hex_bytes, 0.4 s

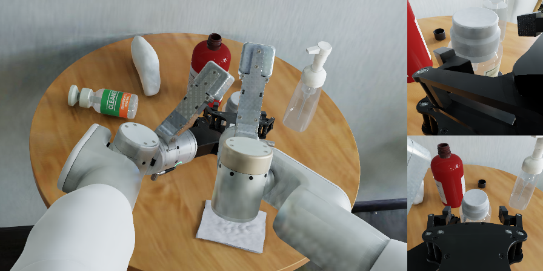R 139 605 622, 12 44 89, 99 0 -13, 70. L 137 679 646, 63 43 64, 71 0 -70, 55. Camera 717, 10 73 68, 99 -13 0

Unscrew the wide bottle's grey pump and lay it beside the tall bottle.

7F58019418147FA80D912800800800800800800CCE
